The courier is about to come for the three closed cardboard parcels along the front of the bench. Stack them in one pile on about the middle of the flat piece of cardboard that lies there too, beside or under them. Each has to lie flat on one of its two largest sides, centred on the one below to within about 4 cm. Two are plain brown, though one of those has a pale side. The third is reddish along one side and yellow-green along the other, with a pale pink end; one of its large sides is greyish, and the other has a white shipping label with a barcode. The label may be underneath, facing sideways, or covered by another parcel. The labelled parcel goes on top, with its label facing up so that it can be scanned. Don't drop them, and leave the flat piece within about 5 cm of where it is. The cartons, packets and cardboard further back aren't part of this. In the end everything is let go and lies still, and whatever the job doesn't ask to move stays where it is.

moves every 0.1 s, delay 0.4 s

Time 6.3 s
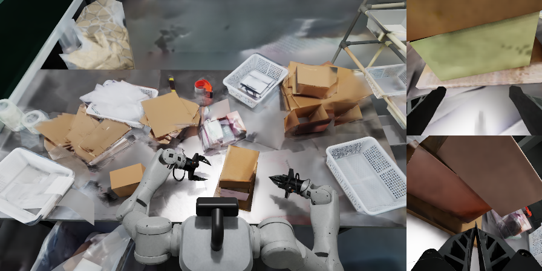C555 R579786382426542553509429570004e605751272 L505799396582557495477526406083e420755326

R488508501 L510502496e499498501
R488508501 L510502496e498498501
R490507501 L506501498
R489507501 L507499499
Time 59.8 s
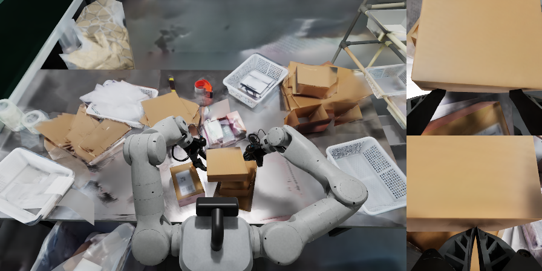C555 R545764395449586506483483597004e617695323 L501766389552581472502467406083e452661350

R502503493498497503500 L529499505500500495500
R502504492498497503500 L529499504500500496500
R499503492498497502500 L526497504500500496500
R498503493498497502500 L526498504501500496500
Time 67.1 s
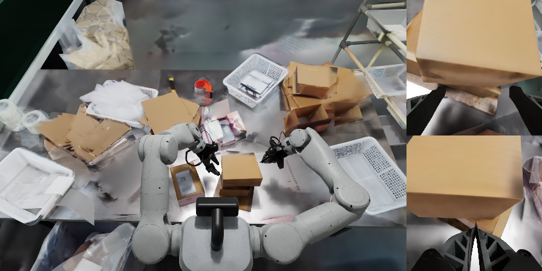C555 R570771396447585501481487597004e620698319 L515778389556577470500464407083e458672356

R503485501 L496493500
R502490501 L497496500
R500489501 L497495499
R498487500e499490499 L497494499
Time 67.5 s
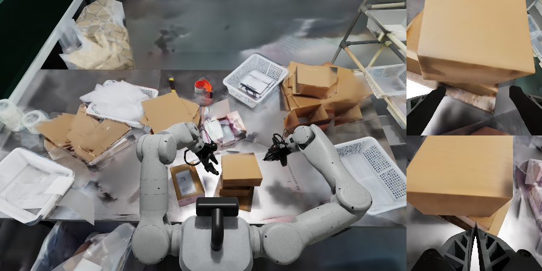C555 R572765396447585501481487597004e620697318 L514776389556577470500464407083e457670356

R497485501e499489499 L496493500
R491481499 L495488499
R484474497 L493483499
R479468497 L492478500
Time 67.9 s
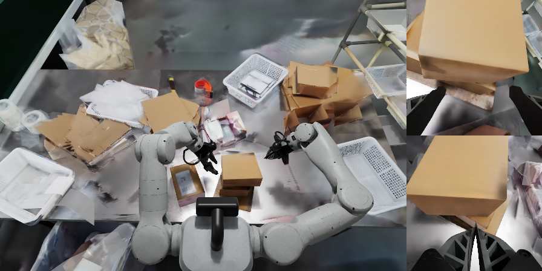C555 R573760396447585502482486597004e620696318 L513774389556577470500464407083e456668355

R477466497 L492475500
R479472497 L494477501
R483477498 L495481501
R491488498e497489500 L497490500
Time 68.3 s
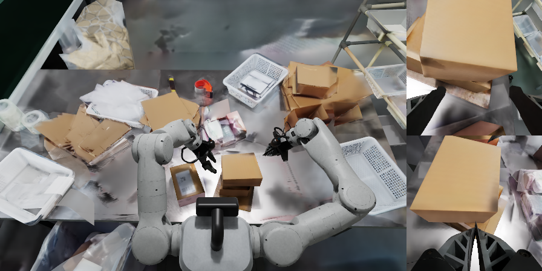C555 R568751396447585502482487597004e619692318 L511768388556577469500463407083e455665352

R496496499e498492499 L499496500
hold
hold
hold
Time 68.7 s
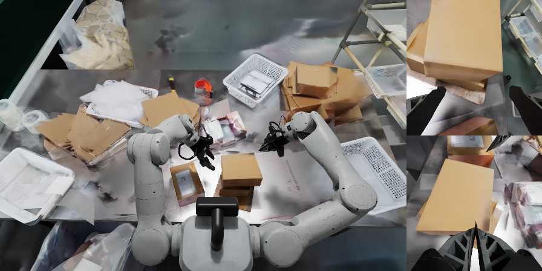C555 R561742396447585502482486597004e619689318 L509761388556577470500464407083e454661350

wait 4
L494503501501500501500e499499499
L479510505505499504500e494497497
L458519510509496507500e486495495
L440524511511495508500e479494492
L428527507512494509500e475493490
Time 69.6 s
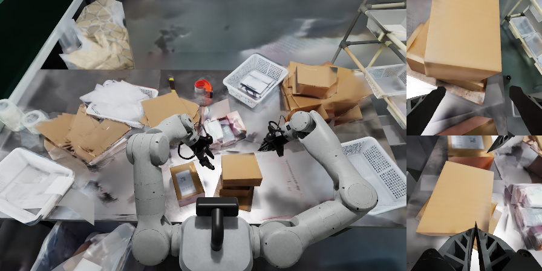C555 R561742395447585502481486597004e618687318 L508761388555578470499464407083e452660349

L423528501513494508500e471492486
L425526493514494506500e468493484
L432523484513494504500e467493481
L445518476511494501500e467495480
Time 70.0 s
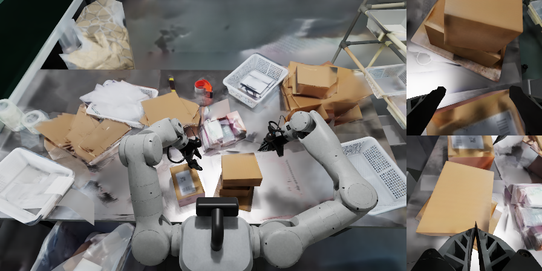C555 R561742395447585502481486597004e618687318 L485771393547587486508480402083e445658346

L459514472510494498500e468497479
L474511470510495495500e471499480
L487507470508495493500e475500482
L495504474506495493500e479501484
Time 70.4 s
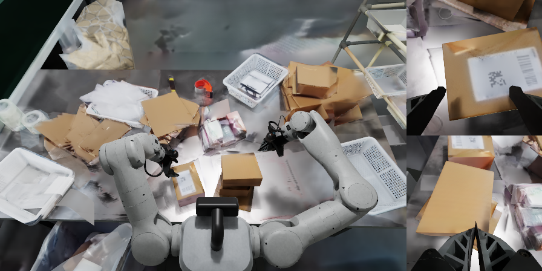C555 R561742395447585502481486597004e618687318 L457781389542591508515501401083e433656340

L500501481505496494500e485501488
L501499489503497496500e491501493
L500499496e496500497
hold
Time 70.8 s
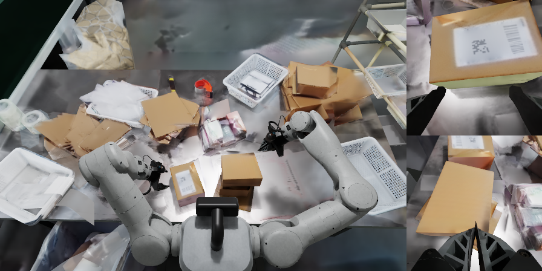C555 R561742395447585502481486597004e618687318 L450785378548585521522512403083e423655334

hold
hold
hold
R496500501e498499503
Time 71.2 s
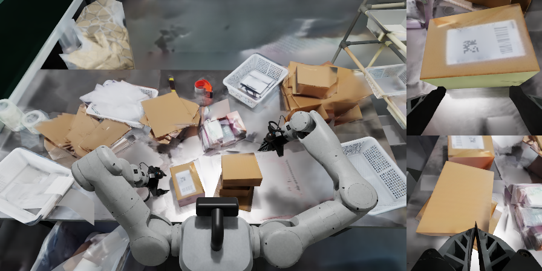C555 R561742395447585502481486597004e618687319 L450785375551583524525513404083e419656331

R485502503498499499500e493495511
R469505506496498497500e484490523
R456510508495497495500e475488533
R445514506494497493500e466487538
R436518502494497492500e459488541
R431523496494496492500e452491541
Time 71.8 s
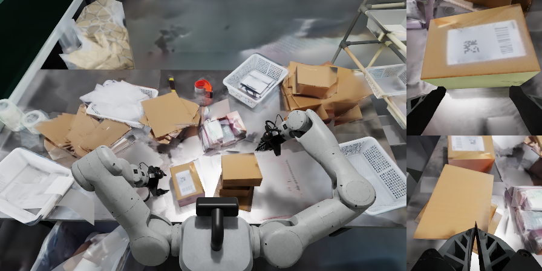C555 R554743397448586499479489597004e614685324 L450784375551583525525513404083e419656331

R431527490493495492500e448495538
R434528484494495491500e446498533
R440528481495496492500e449501526
R450524480496496493500e455503519
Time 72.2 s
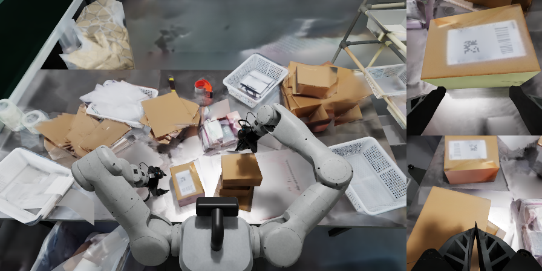C555 R528750399458590489474500597004e599681340 L450784375551583525525513404083e419656331

R464520483498497494500e465503513
R478511489499498497500e480502507
R493504497e492501503
hold
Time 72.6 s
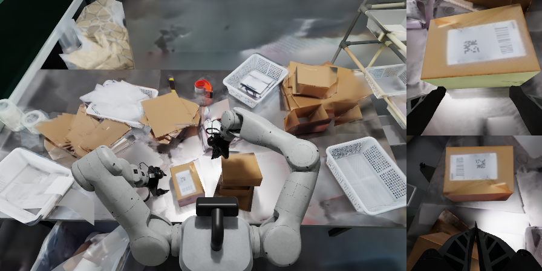C555 R503761392469593479468511594004e580680352 L450784375551583525525513404083e419656331

hold
hold
hold
hold
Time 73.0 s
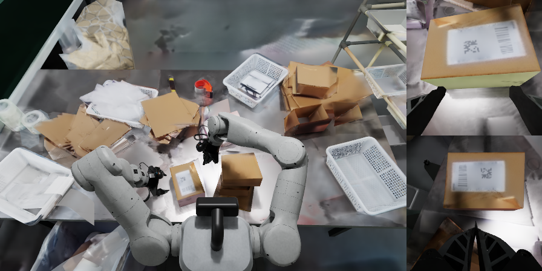C555 R497764389472593477466513593004e573681355 L450784375551583525525513404083e419656332

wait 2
R499506499 L501504500
R497512499 L501507500
R496515498 L501509500
R497511499 L500507500
R498511500 L501507500
R498514500 L501508500
R498516499 L501509500
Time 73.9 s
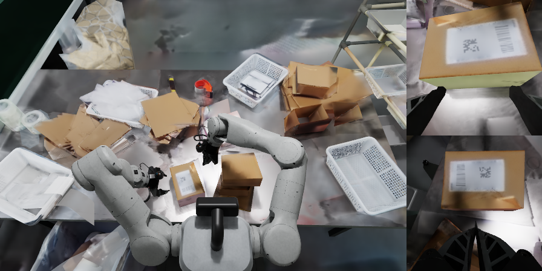C555 R496767389472593477467513593004e573682355 L450786375551582525525513404083e419657332

R498515499 L501509500
R498513499 L501508500
R499513500 L501508500
R499514500 L501508500
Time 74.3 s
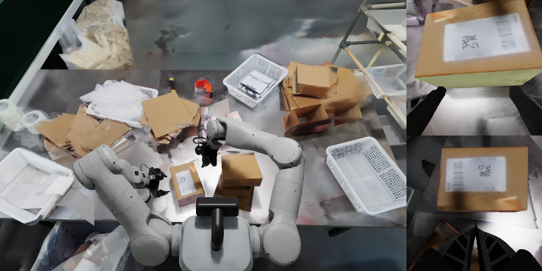C555 R495772389472593477467513593004e571685356 L450789375551582525525513404083e418659334

R500516500 L501509500
R500516500 L501509500
R500515500 L501509500500500499500
R499515500 L501509500
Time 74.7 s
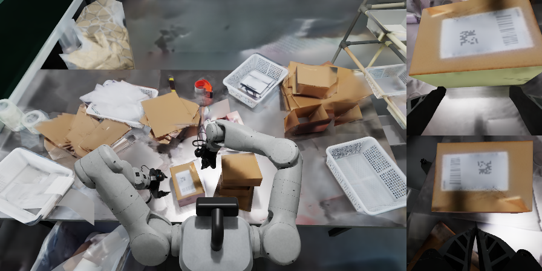C555 R494778389472593477467513593004e571688357 L450792375551582525525513404083e417662336

R499513500 L501508500
R500513499500500499500 L502507500
R500514500 L502507501
R500515500 L502508500
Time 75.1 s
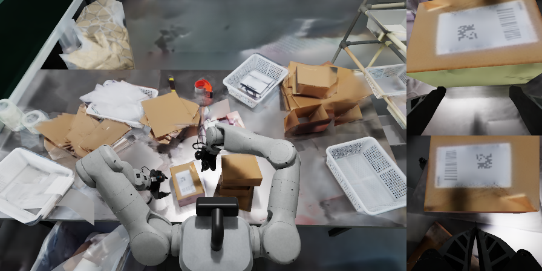C555 R494784389472593477467513593004e570691358 L450795375551582525525513404083e417665338

R500515500 L502509500
R499515500 L502509500
R499512499 L501506500
R500512499 L503505501
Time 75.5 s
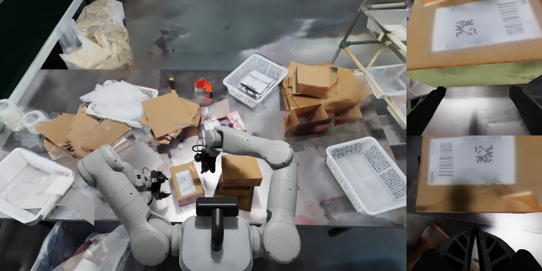C555 R494789389473593477467513593004e568694359 L451798375551582525525514404083e416667339

R500513500 L505505502
R499515500 L506505502
R499513500 L504504501
R498512499 L505504502
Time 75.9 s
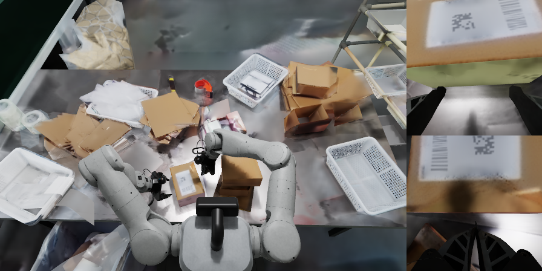C555 R494794388473593477467513593004e567697359 L451801375551582525525513404083e416669341

R496512498 L507504503
R491510496 L509503503
R489508496 L509502502
R492505497 L507502501
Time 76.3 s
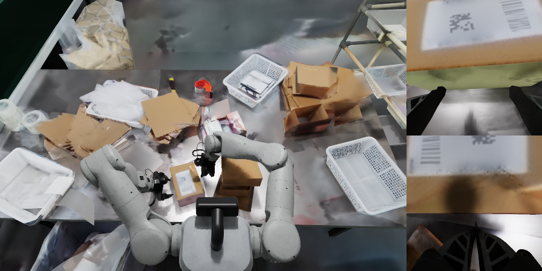C555 R493799388473594477467513593004e566700360 L453802376551582525525513404083e416671342

R491500496 L509500502
R488497495 L512498503
R485495492 L515496503
R482494491 L518494503
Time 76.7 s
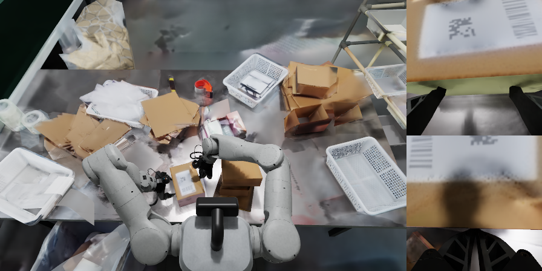C555 R490803387473594477467513593004e563702360 L456803377551582525525514404083e417671343

R482494491 L517494503
R484481491499498503500 L516481503501502497500
R484468491499498504500 L516468502501502496500
R484464492499498505500 L515464503502502496500
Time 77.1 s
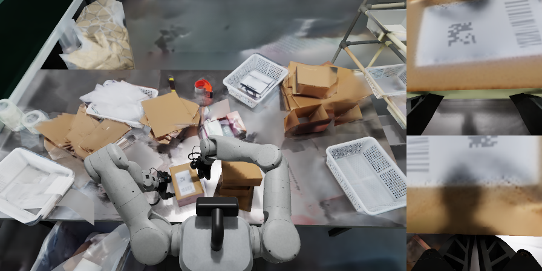C555 R489803387476595478469514594004e562701360 L457803377549584525527513405083e418670343

R484467492499498505500 L514467503502502497500
R484478491499498504500 L515479502501502497500
R484487491499498504500 L515488502501502497500
R484492489498497504500 L515493501501502496500
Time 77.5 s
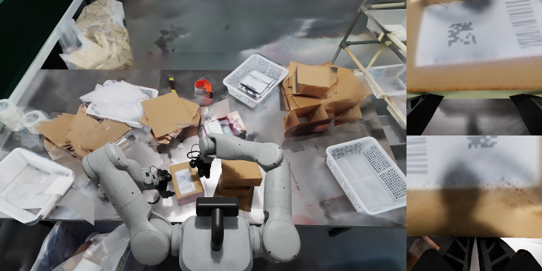C555 R489796387477595479469513594004e563698360 L457796377548584525527513405083e419665340

R484492490498497505500 L515493501501502496500
R484492490498498505500 L515494501501502496500
R484493491498498504500 L515493502501502496500
R484493491498498504500 L515493502501502496500
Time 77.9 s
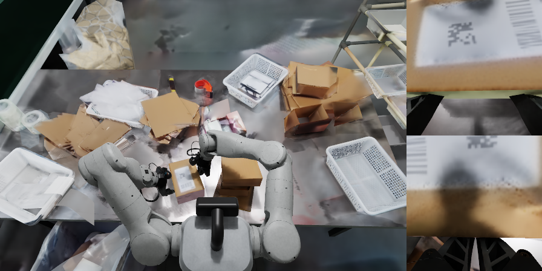C555 R489792387477595480470513594004e564695360 L457792378548584525527513405083e420661337

R484493491498498504500 L515493502501502496500
R484493490499498504500 L515493502501502496500
R484493490499498504500 L515493502502503496500
R484493490498497505500 L515493502502503496500
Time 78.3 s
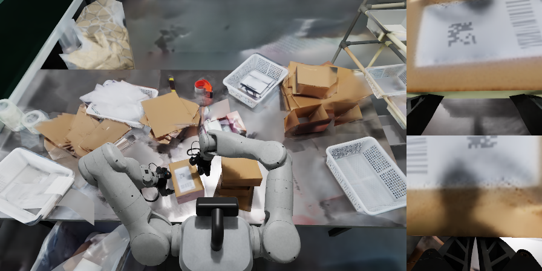C555 R489792387476595479469513594004e564695360 L457792377548584525527513405083e420661337

R484492491498497505500 L515493502501502496500
R484493491498498504500 L515493502501502496500
R484493491499498504500 L515493502501502496500
R484493491499498504500 L515493502501502496500
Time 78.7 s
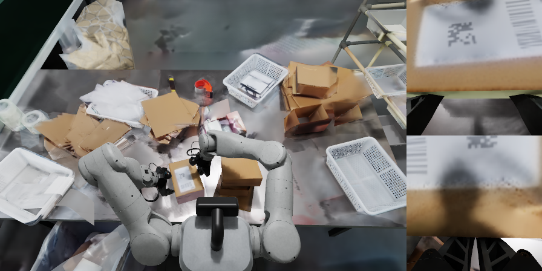C555 R489792387477595479469513594004e564695360 L457792377548584525526513404083e420661337

R484493491499498504500 L515493502501502496500
R485492491498498504500 L515493502502502496500
R485492491498498504500 L515493502502502496500
R488486492499498504500 L518487502501502496500
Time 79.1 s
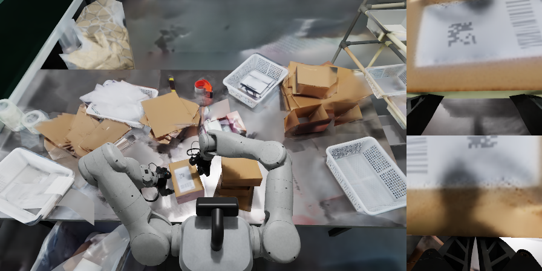C555 R489792387477595479469513594004e564695360 L457792377548584525527513404083e420661337

R492480492499498505500 L521480503501502496500
R498472492498498505500 L525472505502503496500
R502467493498499504500 L527467506502504497500
R503463494500500504500 L527463507502505497500
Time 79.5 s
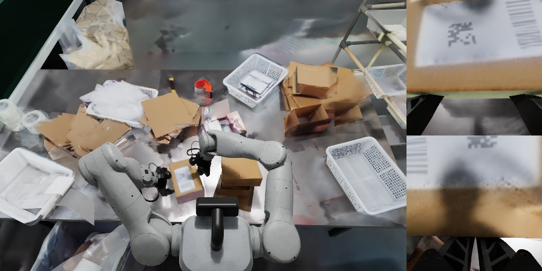C555 R490791387477595479470513594004e565694359 L458791377548584525527513405083e421660336

R503463493500501504500 L527462507502506497500
R504463493500502504500 L527463507502506497500
R505463493500503504500 L527463507502507496500
R505463493501503504500 L527463507503508496500
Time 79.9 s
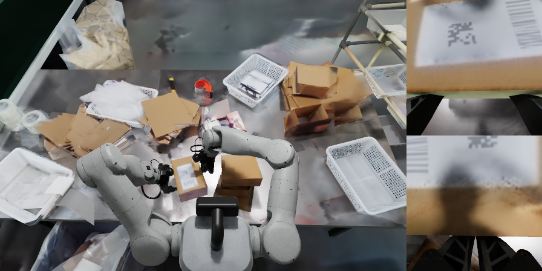C555 R495781387475595480471513595004e571688357 L463781378549584523525512404083e423654332

R505463493501504504500 L526463508503508497500
R505462493502504504500 L526463507502508496500
R505462493502504503500 L526464508502509496500
R506462493502505503500 L526465508503509496500
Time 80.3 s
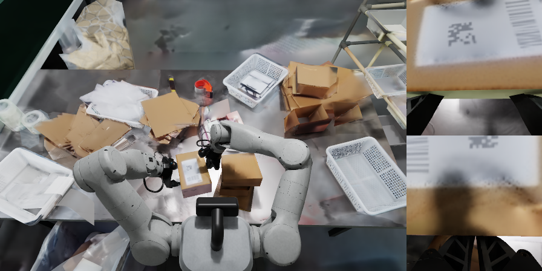C555 R502769386473595483478511597004e580681352 L469769380552583520518512402083e426647326

R506463493503505503500 L526464507503509496500
R507464493503505503500 L526466507502509496500
R508466494503505503500 L527467507503510496500
R508474495503504503500 L528474507503509496500
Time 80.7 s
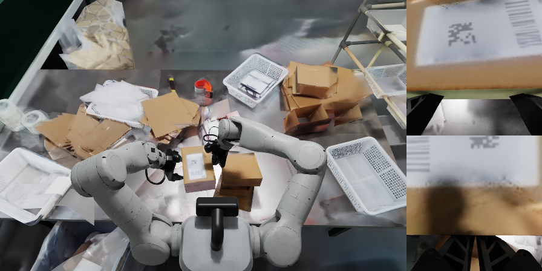C555 R508756385471595488488509599004e588675346 L475757382555582515509513401083e428644321

R508480495502503502500 L528480505502508497500
R508487495502502502500e509490485 L528488503501506497500
R507492495502502502500e508490486 L527492502501505496500
R507494495 L527494502501505496500
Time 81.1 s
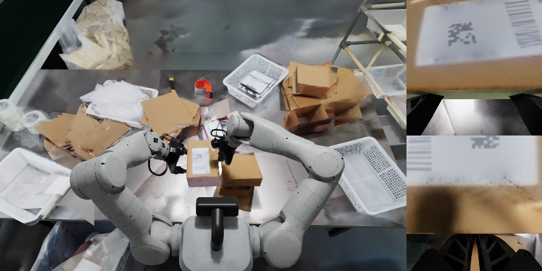C555 R514745384469595495498505600004e595671338 L481746385558581511498515401083e429642319

R507494495501501502500 L527493502501506496500
R503495496 L523493501501505497500
R503496496501500501500 L523494500501504497500
R505496496501500501500e505493489 L526494500501504496500
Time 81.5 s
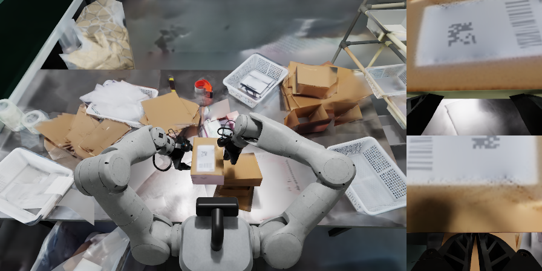C555 R520742384469595499504502600004e600669333 L487745386559580508493516401083e431642321

R507496496501501502500e506493487 L527495501500505496500
R507496497502501502500 L527495501500505496500
R507497496502501502500 L528495501501505496500
R507497496 L528494500501505497500
